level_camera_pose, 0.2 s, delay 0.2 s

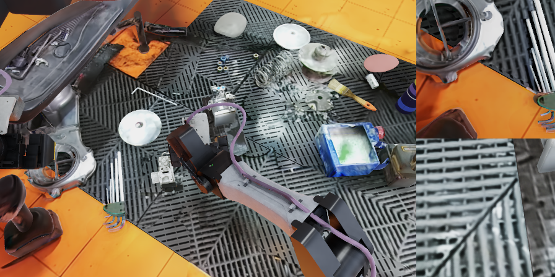R -27 732 415, -9 68 73, 99 -3 15, 93. L -367 548 298, 3 90 44, 100 -2 -3, 94. Camera 854, 0 86 51, 100 0 0
R493683354491568573599497515093 L408637324503590544600498497094

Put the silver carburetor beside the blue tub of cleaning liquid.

R496678356486568572598498520094
